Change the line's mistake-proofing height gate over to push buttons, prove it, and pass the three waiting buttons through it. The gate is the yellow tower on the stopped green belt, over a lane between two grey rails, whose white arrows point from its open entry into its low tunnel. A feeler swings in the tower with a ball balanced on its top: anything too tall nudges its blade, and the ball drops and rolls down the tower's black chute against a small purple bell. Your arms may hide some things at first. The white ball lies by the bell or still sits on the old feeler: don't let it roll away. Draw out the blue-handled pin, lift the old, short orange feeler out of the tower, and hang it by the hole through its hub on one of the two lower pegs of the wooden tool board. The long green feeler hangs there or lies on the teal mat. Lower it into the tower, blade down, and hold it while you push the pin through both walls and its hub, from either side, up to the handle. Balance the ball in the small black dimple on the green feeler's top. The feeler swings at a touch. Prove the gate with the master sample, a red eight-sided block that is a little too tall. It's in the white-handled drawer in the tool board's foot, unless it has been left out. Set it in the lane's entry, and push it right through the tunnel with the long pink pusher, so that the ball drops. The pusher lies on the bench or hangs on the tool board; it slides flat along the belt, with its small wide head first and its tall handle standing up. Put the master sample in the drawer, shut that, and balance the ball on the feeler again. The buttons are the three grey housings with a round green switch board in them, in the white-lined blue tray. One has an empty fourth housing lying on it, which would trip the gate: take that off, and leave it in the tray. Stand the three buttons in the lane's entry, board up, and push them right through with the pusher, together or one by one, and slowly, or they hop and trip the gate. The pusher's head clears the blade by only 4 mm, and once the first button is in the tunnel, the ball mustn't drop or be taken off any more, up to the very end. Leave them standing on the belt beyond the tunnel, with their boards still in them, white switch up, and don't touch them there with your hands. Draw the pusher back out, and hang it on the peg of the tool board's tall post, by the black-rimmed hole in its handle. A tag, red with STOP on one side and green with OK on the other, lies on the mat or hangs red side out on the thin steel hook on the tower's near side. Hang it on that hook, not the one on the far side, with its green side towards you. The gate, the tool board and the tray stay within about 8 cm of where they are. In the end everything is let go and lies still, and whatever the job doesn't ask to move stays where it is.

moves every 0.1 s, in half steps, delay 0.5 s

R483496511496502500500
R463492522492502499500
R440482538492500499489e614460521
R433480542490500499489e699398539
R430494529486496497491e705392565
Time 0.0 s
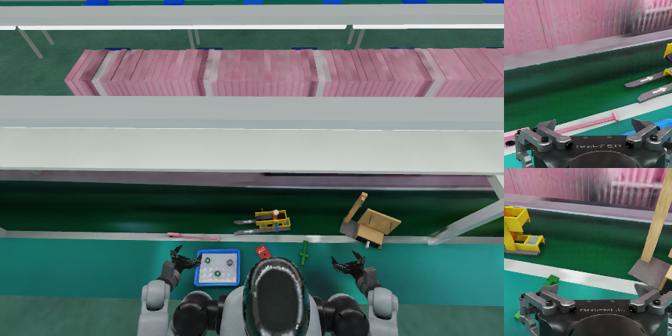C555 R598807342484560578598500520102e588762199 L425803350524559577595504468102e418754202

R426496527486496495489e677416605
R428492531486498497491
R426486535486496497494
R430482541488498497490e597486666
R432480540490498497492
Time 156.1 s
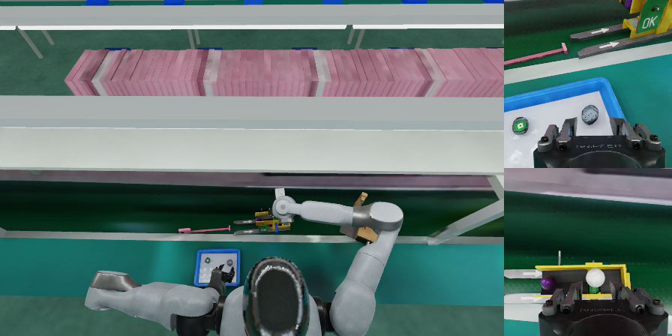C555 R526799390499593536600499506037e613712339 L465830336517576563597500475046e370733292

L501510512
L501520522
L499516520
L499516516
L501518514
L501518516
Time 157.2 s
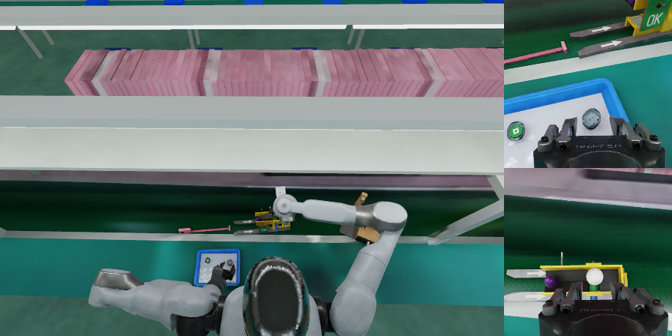C555 R526795389499593536600499506037e614709339 L465835340517576563597500474046e371736294

L500514500
L500512500
L500508500500498500495
L500504500500500500495
L500502498500500500492
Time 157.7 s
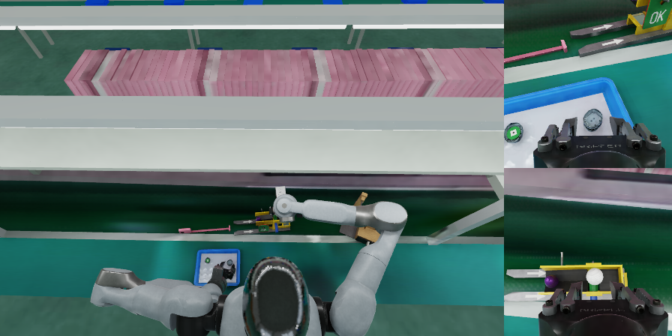C555 R526795389499593536600499506037e614709339 L465837341517576563597500475046e372737295

L498502500500500500492
L498502500500500500492
L498502498500500500492
L498502500500500500492
L498504498500500500492
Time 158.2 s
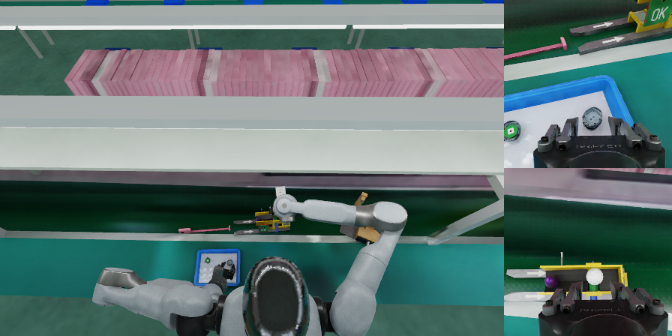C555 R526795389499593536600499506037e614709339 L465838341517575564597500475040e372738295

L498504498500500500492
L498504498500500502492
L498504498500500502495
L500504498500500500495
L500504498500500500506
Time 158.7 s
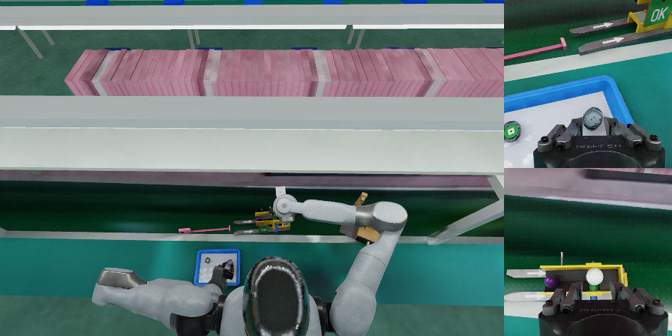C555 R526795389499593536600499506037e614709339 L465838341517575564597500475028e372738295

hold
hold
hold
hold
hold
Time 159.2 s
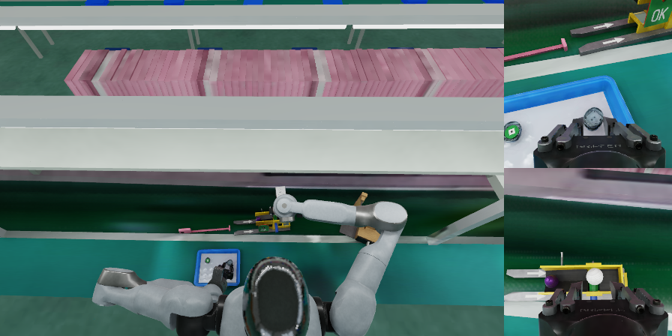C555 R526795389499593536600499506037e614709339 L465838341517575564597500475027e372738295

hold
L496486498
L494472498
L480472503
L468480506
L448490509
L450492509
L456496509
L468506506
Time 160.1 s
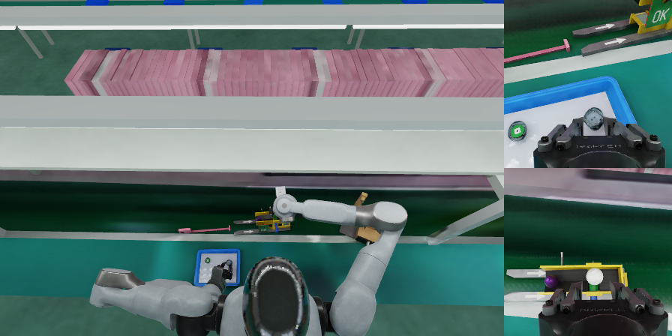C555 R526795389499593536600499506037e614709339 L464835341517575564597500475027e370734293

L476514506
L480516505
L486510505
L494508502
L498508502
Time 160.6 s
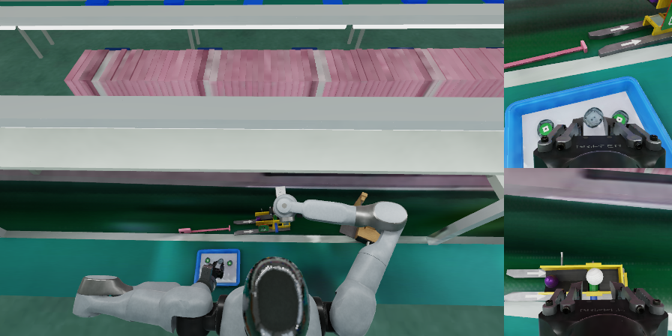C555 R526795389499593536600499506037e614709339 L453835342517575564597500475027e367724286

L500510502
L500510502
L502510502
L502510502
L500506502
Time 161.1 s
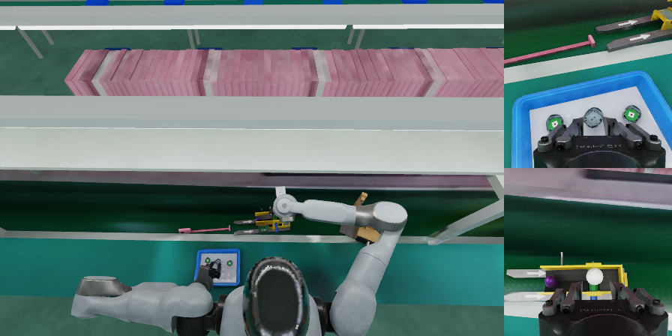C555 R526795389499593536600499506037e614709339 L450838342516575564597500475027e367724286

L500500502500500500515
L500498502500500500515
L500498502500500500511
L500496504
L500496504
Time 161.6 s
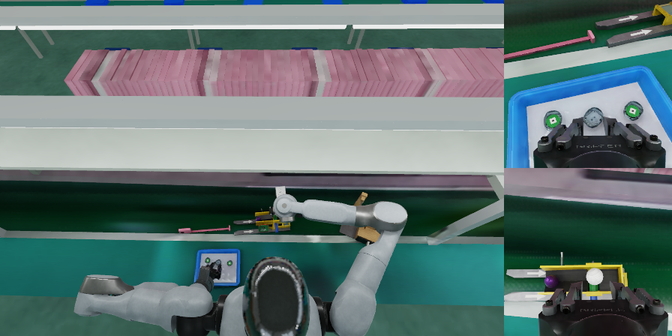C555 R526795389499593536600499506037e614709339 L450841342516575564597500475028e367725287

L500496504
L500496504
L500496504
L500496504
hold
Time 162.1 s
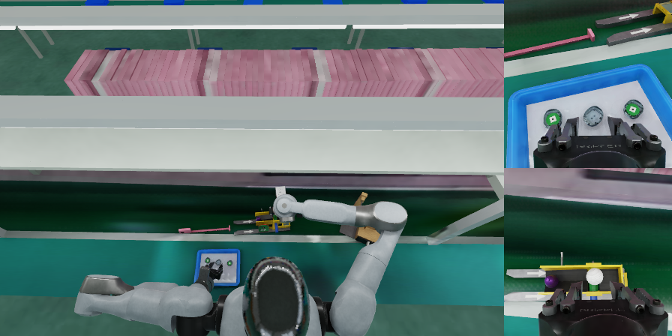C555 R526795389499593536600499506037e614709339 L450841342516575564597500475041e367725287

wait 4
L502480500
L502458500
L516440495
L529434490
L541446485
L543462485
L541492483
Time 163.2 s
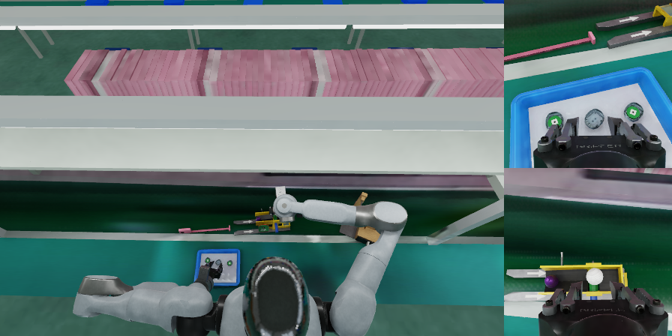C555 R526795389499593536600499506037e614709339 L450835343516575564597501475041e367724286

L535512486
L525522486
L512514493
L508514493
L508516493
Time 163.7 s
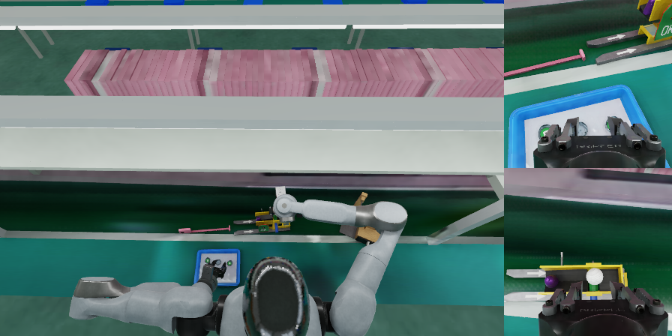C555 R526795389499593536600499506037e614709339 L458826340516575564597501475041e367723285

L508516493
L506514496
L506512496
L506514494
L506514494e504518498
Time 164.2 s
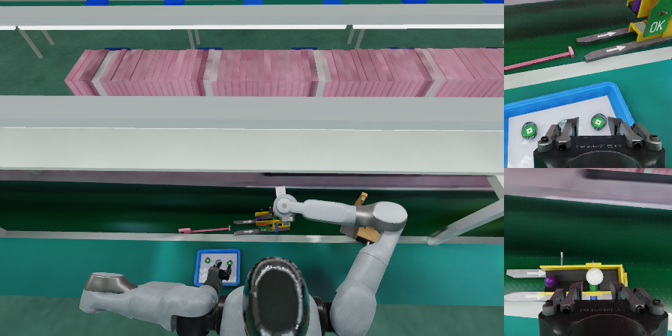C555 R526795389499593536600499506037e614709339 L463830338517575564597500475041e369730290

L504512496e502516496
L500506500
hold
hold
hold
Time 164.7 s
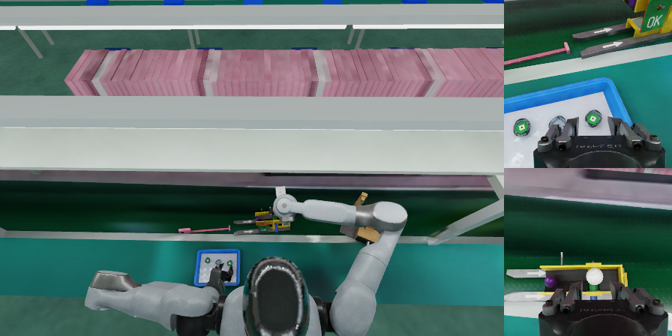C555 R526795389499593536600499506037e614709339 L464832337517575564597500475041e370734292

L501512510
L503520518
L503516516
L501516512
L501518510
L501516512
L501512510
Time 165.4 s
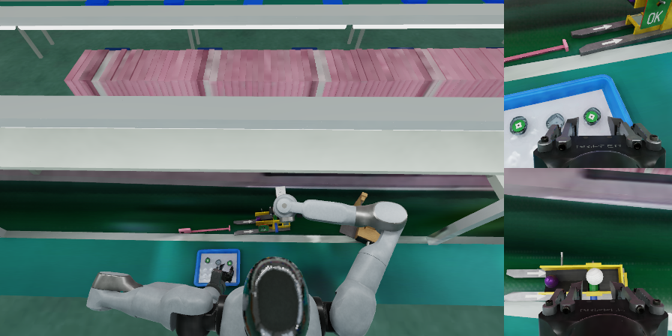C555 R526795389499593536600499506037e614709339 L465835339516575564597500475041e370736292

L500508506
L500508504
L502510502
L502512500
L500514500
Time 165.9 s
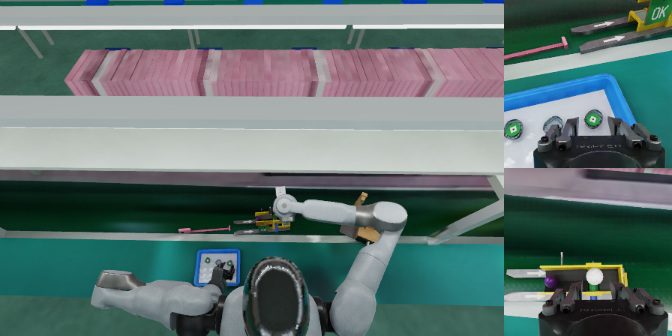C555 R526795389499593536600499506037e614709339 L465838341516575564597500475041e372738294

L500510500
L500506498500500500495
L502502498500500500495
L500502498500500500492
L500502498500500500492
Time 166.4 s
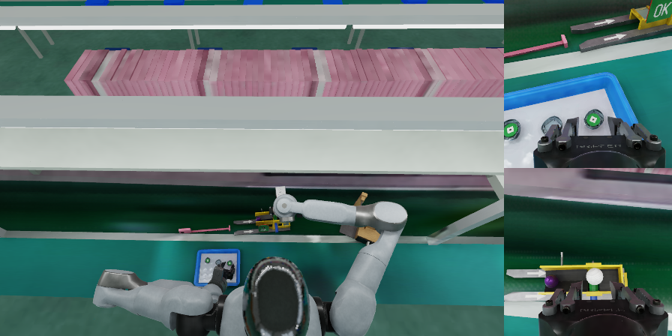C555 R526795389499593536600499506037e614709339 L465841342516575564597500475041e372740294

L500502498500500500492
L500502496500500500492
L500502496498500500492
L500502496498500500492
L500502498500500500495
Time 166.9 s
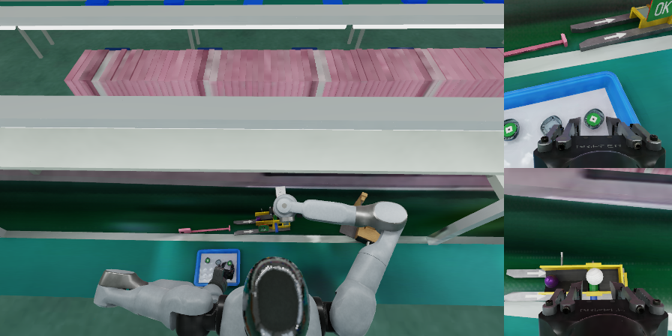C555 R526795389499593536600499506037e614709339 L465841342516575564597501475031e372740295

L500502498500500500495
L500502496500500500506
L500502496
hold
hold
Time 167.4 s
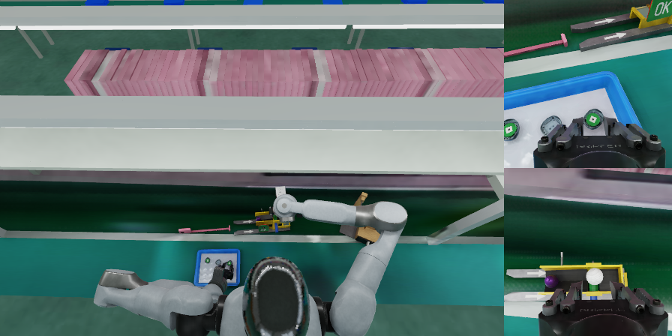C555 R526795389499593536600499506037e614709339 L465841342516575564597501475027e372740295

hold
R502486496 L500480498
R501470492 L500460498
R505468486504494502500 L507442508
R511476479508490503500 L513434517
R524496466510484505500 L523444539
R529508460510480505500 L530460554
R535520452508480503500e564508436 L536472566
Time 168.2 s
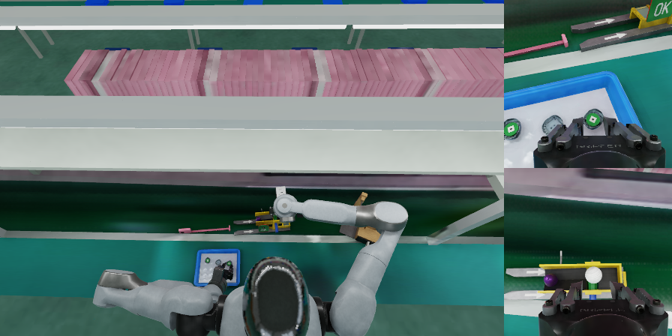C555 R526792388499593536600499506037e617709336 L464837341516575564597501475027e372739295

R533520452510478503500e562512430 L537478570
R533516454510480503500 L532482568e520532525
R533518454508480505500 L531490570e522536525
R531518454508480505500 L530500568
R535520452508482503500 L531502572
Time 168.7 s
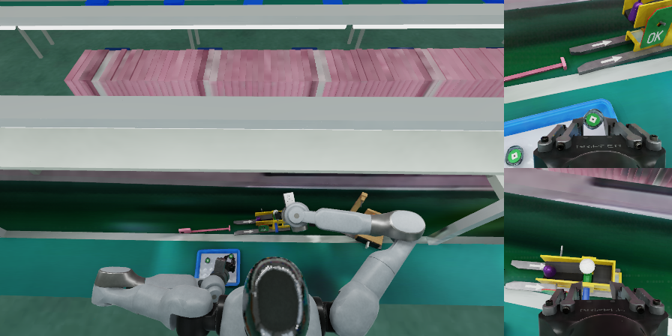C555 R532791381490589544598502519037e627709326 L470828350516576563597500475027e373738297

R533520452508480503500 L529508572
R533520452508480503500 L529518570
R535520454508482503500 L528524568
R531518456506484506500 L526524562
R528518462504486504500 L520522555e529532516
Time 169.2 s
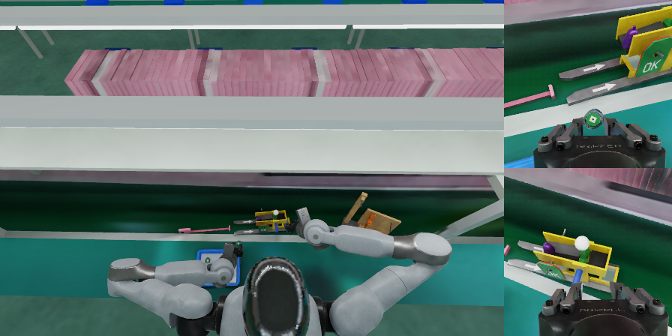C555 R540794372478584550593502538037e641713305 L479826366517575563597500474027e379746306

R524514470504488502500 L515520545e523528509
R518512475504490502500 L512518535
R515510481504494502500 L510512527
R511508483502496502500 L508508524
R509506485500496502500 L507506522
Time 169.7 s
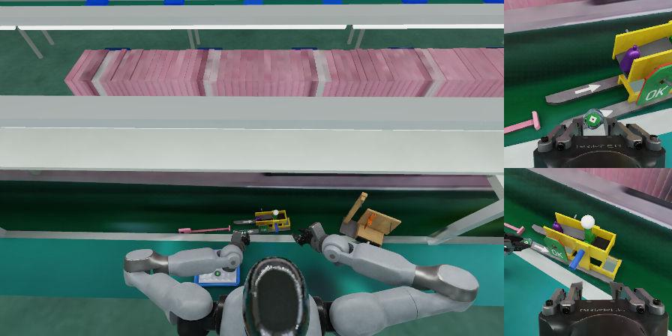C555 R548798362465578552584501554037e649716280 L486832382517575564597500474027e387753314

R507506490502496502500 L507506518
R507506492 L505504514
R507506492500498502500 L505502514
R505504492500496502500 L505502514
R508506493 L507502514
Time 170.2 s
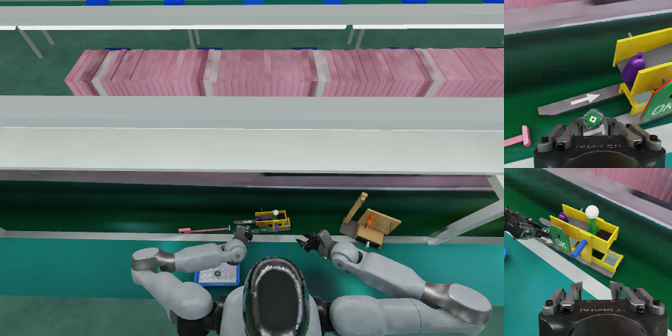C555 R550799358461575553581500559037e650716268 L489836387516575564597501475027e391757316

R508506495502498500500 L505502512
R504504496 L503498508
R502504498 L500496506
L502496504
L502496504
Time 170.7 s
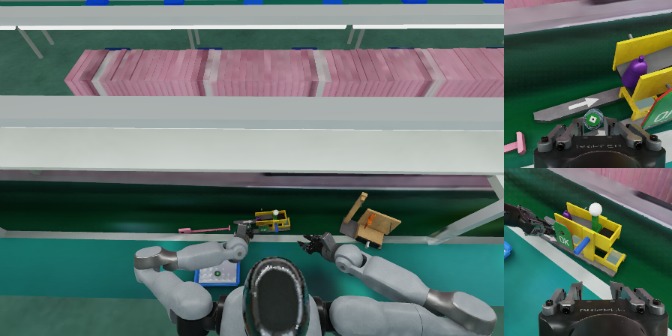C555 R552800356459574553579500561037e650716263 L490837389516575564597501475027e392758318

L500496504
L500498504
L500498504
L500496502
L500496502
L502496502
L502496502
L500496502
L500496502
L502502506498500498500
L505508508
L503508510
L504504506
L502506504
L502508502
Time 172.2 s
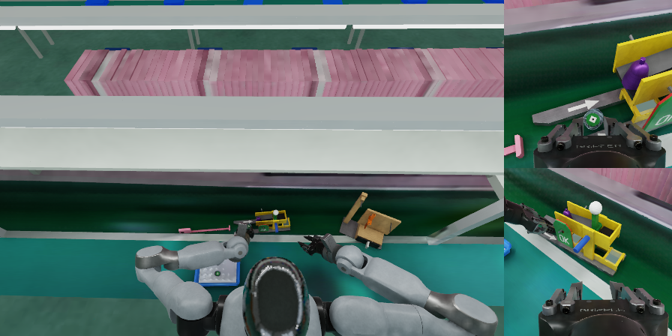C555 R552800356459574553579500562037e650716262 L491838390517576563597500475027e393758318

L500512500
L500510500
L500506500500498500514
L500502502500498500507
hold
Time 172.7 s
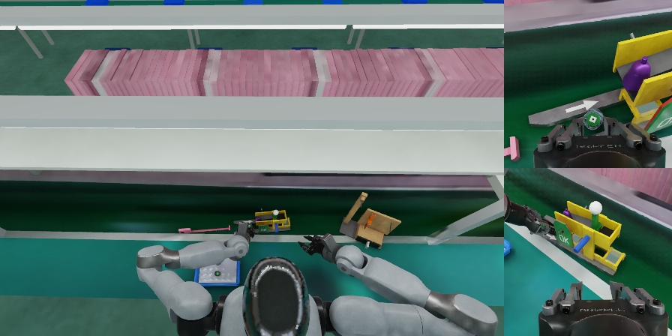C555 R552800356459574553579500562037e650716262 L491840391517576563597500475027e394759319

hold
hold
hold
hold
hold
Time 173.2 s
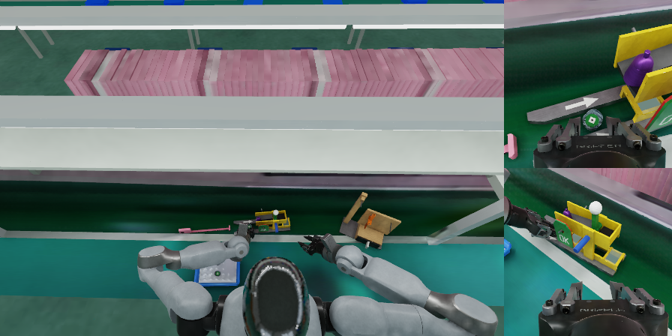C555 R552800356459574553579500562037e650716262 L491841391516576563597500476035e394759319

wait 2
L499478492
L497458484
L490450471500502500500
L483454459
L472474446500506500500
L468488438500508500500
L473502450e467488458
L477500449500506498500e469486456
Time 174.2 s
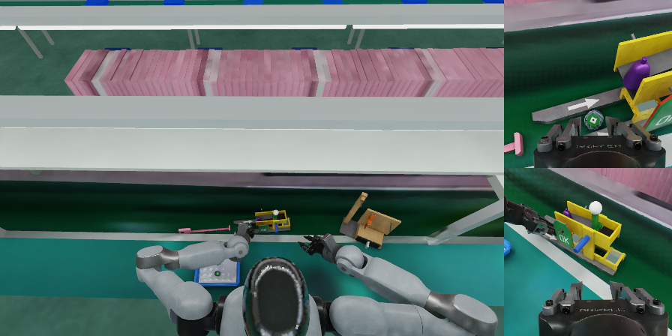C555 R552800356459574553579500562037e650716262 L489835388516576563597500476034e391757317

L468498444500506498500
L458502433498506500500
L481500453
L477500453500504500500
L470498446502506500500
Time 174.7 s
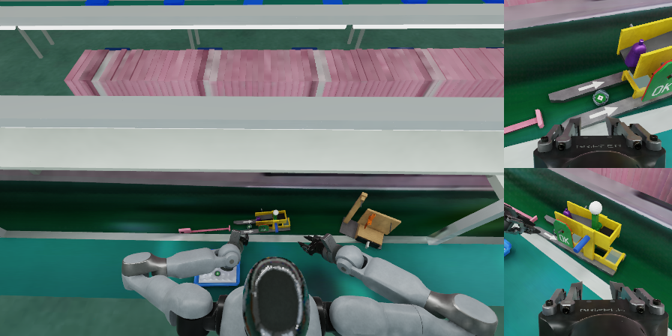C555 R552800356459574553579500562037e650716262 L482832377519575563596500472035e383751309

L457506429498506500500
L477502453
L475502454498504500504
L470498446500506500500
L457504431498506502500
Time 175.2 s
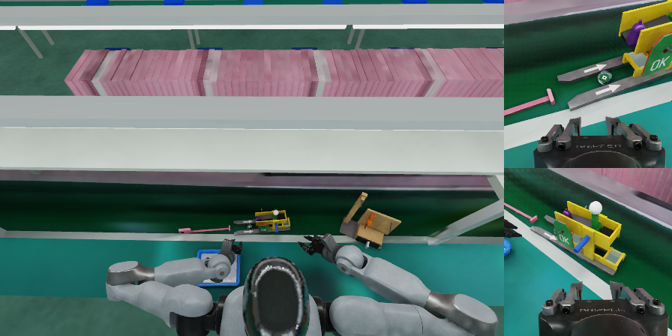C555 R552800356459574553579500562037e650716262 L472832363521575562594500467034e374742298

L477502453
L475502454498504500500
L468498446500506498500
L455504431496506500500
L475504454
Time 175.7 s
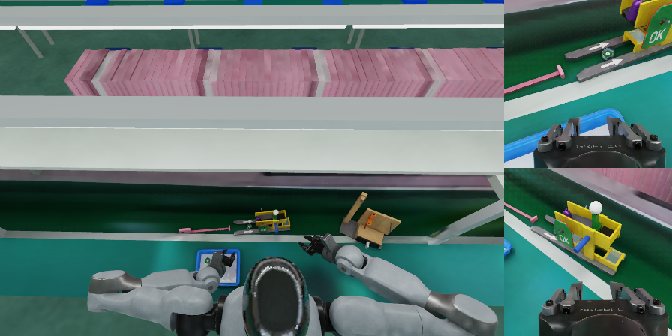C555 R552800356459574553579500562037e650716262 L464833351523576561593501464038e369730288

L477502457
L475498456500504500500
L471504450
L477502461500504500500
L484500469
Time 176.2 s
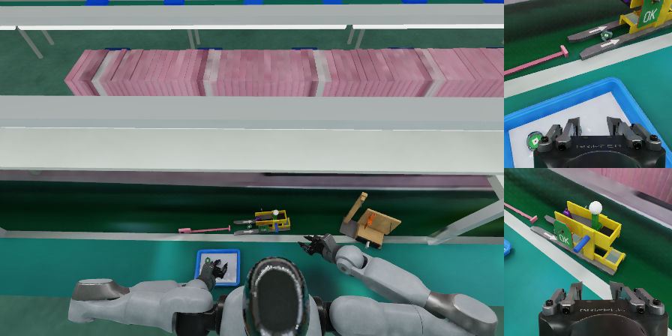C555 R552800356459574553579500562037e650716262 L457833340526576559592500460038e366719281

L482502475
L487502479
L489502481498502500500
L491502485
L491502489
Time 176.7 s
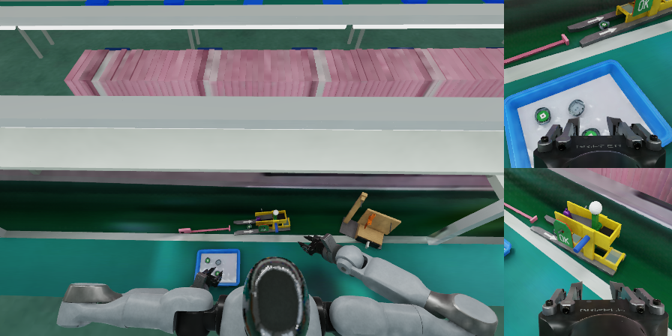C555 R552800356459574553579500562037e650716262 L452833331528576559590500457038e366711278

L491502487
L491502487
L491502487500502500500
L493500490
L494502494
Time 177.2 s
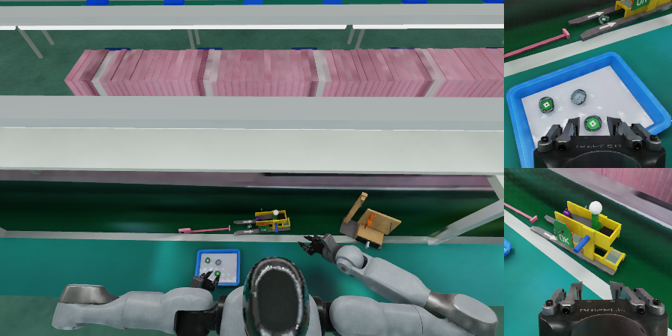C555 R552800356459574553579500562037e650716262 L450833327528576559590500457038e366708277

hold
hold
hold
hold
L506510506
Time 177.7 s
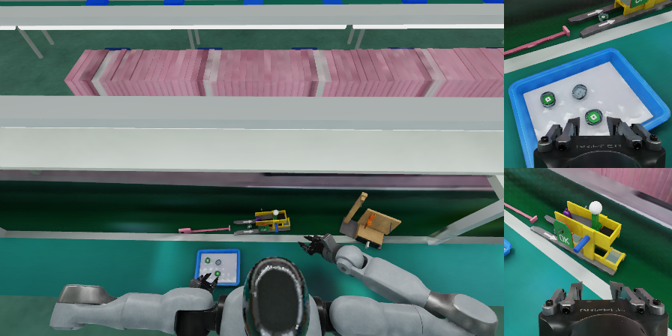C555 R552800356459574553579500562037e650716262 L448833326529576559590500456038e366708277

L511520513
L507516516
L503514514
L505514512
L505514512
L503512510
L501508508
L500506506
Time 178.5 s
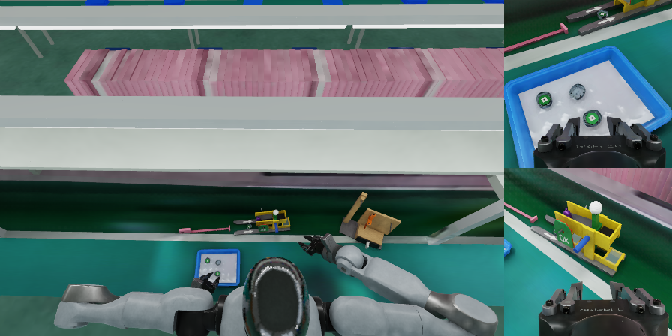C555 R552800356459574553579500562037e650716262 L450836327529576558590500456038e366711278

L498508504
L498512504
L498512502
L500508502
L500504500500500500495
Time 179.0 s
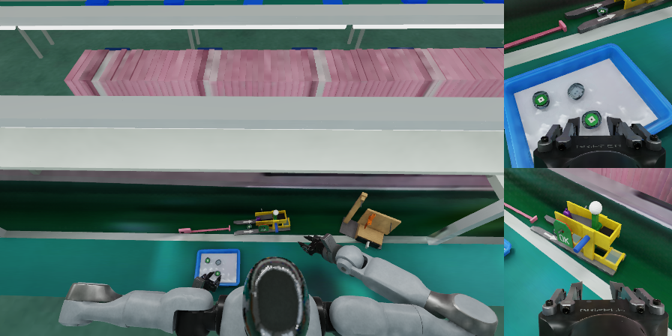C555 R552800356459574553579500562037e650716262 L451839329529576558590500456038e366715279

L500502500500500500495
L500502500500500500492
L500500500500500500492
L500500498500500500492
L500500498500500500492
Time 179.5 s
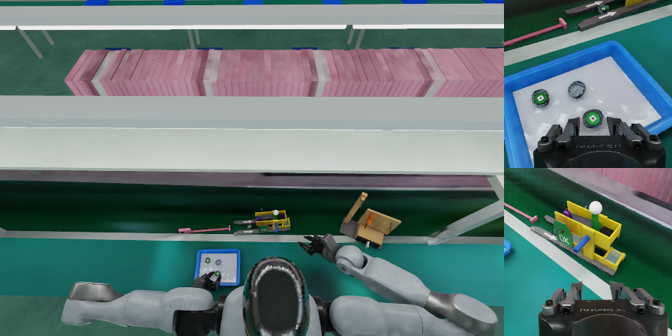C555 R552800356459574553579500562037e650716262 L451841329529576559590500456037e366717280

L500500500500500500492
L500500500500500500495
L500500500500500500495
L500500500500500500506
hold
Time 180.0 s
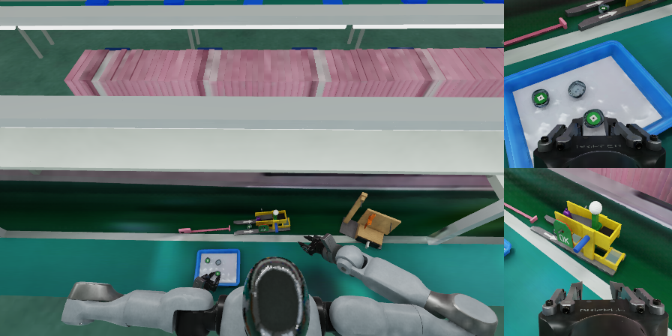C555 R552800356459574553579500562037e650716262 L451841329529576559590500456028e366717280

hold
hold
L500478500
L500458500
L507442510
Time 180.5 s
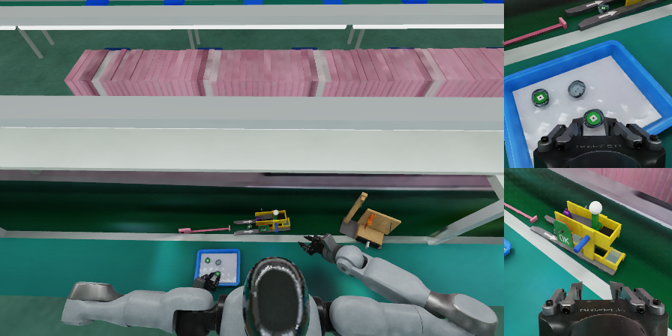C555 R552800356459574553579500562037e650716262 L451841329529576559590500456028e366716280

L513436519500498500500
L525448541500496500500
L536462554502496498500
L540474566504496498500
L538480568502494500500
L538480568502494498500
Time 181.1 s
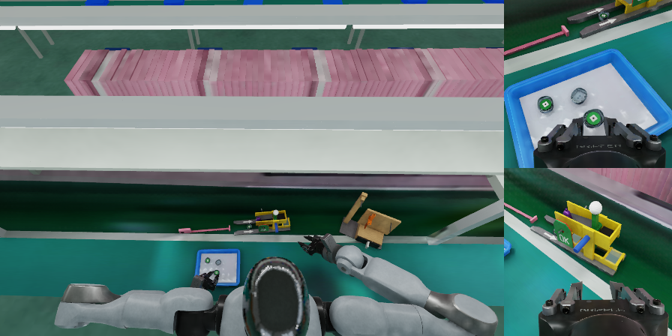C555 R552800356459574553579500562037e650716262 L450832330528576558590500456028e366712278

L538484568502494498500
L534492568502494500500
L535492572502494500500
L519494545
L519500547502496500500e511546519
